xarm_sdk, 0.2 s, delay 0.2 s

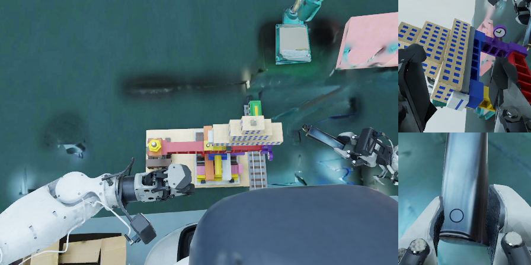R 372 -375 52, 43 76 -48, 87 -49 1, 30. L 261 68 289, 1 -100 9, -37 -9 -93, 43. Camera 170 52 1050, 26 -2 -97, -7 -100 0
right.set_servo_cartesian([372.5, -374.9, 51.8, 179.3, -61.0, 61.4])
right.set_gripper_position(213)
left.set_servo_cartesian([260.6, 68.5, 289.1, -84.2, -21.4, 178.7])
left.set_gripper_position(302)

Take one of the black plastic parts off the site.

right.set_servo_cartesian([369.2, -390.7, 40.0, 179.9, -61.4, 58.0])
right.set_gripper_position(0)
left.set_servo_cartesian([260.6, 68.4, 289.1, -84.2, -21.4, 178.7])
left.set_gripper_position(304)
